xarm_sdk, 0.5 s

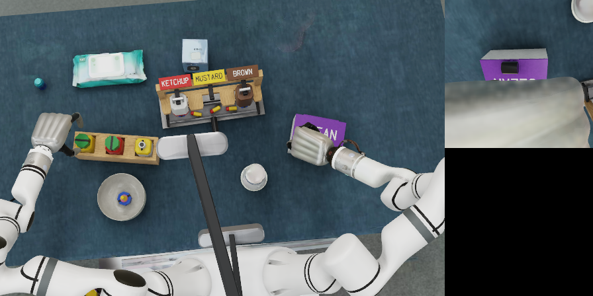R 318 -239 141, 9 -19 -98, 37 92 -14, 58, tips -21 88 129, -33 140 146, -32 81 87, -42 81 67, -56 83 54. L 397 367 158, -8 -41 -91, 98 -19 0, 54, tips -2 88 128, 12 138 147, 18 80 84, 35 78 77, 50 82 63. Camera 63 27 1569, 18 -2 -98, -11 -99 0
right.set_servo_cartesian([317.9, -238.5, 141.0, -171.6, 8.5, 159.3])
right.set_gripper_position(476)
right.move_thumb(-20.6, 87.8, 128.6)
right.move_index(-32.9, 140.4, 145.7)
right.move_middle(-32.1, 80.5, 86.9)
right.move_ring(-42.3, 81.4, 67.0)
right.move_little(-56.3, 83.4, 54.4)
left.set_servo_cartesian([396.7, 367.3, 157.6, 180.0, 24.9, 78.7])
left.set_gripper_position(444)
left.move_thumb(-2.4, 87.7, 128.2)
left.move_index(12.1, 137.9, 146.7)
left.move_middle(18.1, 80.0, 84.1)
left.move_ring(35.2, 78.4, 77.0)
left.move_little(50.1, 82.2, 63.3)

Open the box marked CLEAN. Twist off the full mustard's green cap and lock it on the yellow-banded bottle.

right.set_servo_cartesian([312.8, -250.4, 130.4, -169.0, 2.6, 156.9])
right.set_gripper_position(464)
right.move_thumb(-20.3, 88.5, 127.8)
left.set_servo_cartesian([396.8, 367.2, 157.7, 179.8, 25.0, 78.7])
left.set_gripper_position(497)
left.move_thumb(-2.4, 87.9, 128.0)
left.move_index(12.2, 137.6, 146.7)
